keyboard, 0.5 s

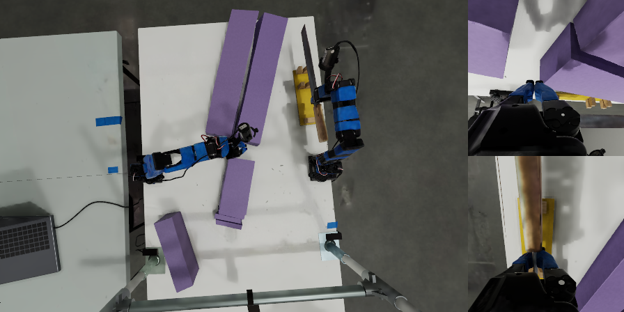R 278 616 241, -2 99 10, -99 0 -13, 2. L 28 623 85, 61 78 14, -24 1 97, 0. Camera 717, 0 100 7, 100 0 0

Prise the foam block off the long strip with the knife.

R> d3 f43 s2 e1 x2 L> a1 f50 k2 j7
